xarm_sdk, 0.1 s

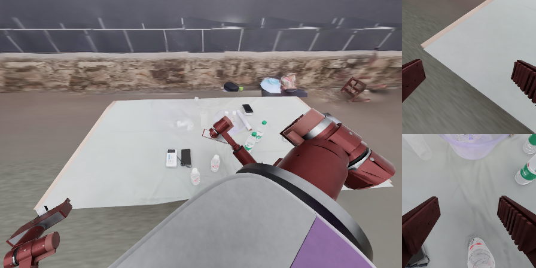R 412 -504 241, 29 -52 -81, -88 -48 -1, 60. L 641 412 191, 80 1 -60, 1 -100 -1, 92. Base. Head -40 48. Camera 46 -39 927, 51 -43 -74, -64 -77 0
right.set_servo_cartesian([411.6, -503.7, 240.6, -179.3, -36.3, -61.7])
right.set_gripper_position(558)
left.set_servo_cartesian([640.6, 412.2, 190.5, -179.3, -52.8, -0.2])
left.set_gripper_position(850)
base.move(0.0, 0.0, 0.0)
head.move(-39.9, 48.0)

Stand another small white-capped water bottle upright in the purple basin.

right.set_servo_cartesian([382.4, -459.0, 240.8, -179.7, -35.6, -64.3])
right.set_gripper_position(560)
left.set_servo_cartesian([640.5, 412.3, 190.4, -179.4, -52.8, -0.2])
head.move(-39.9, 47.9)
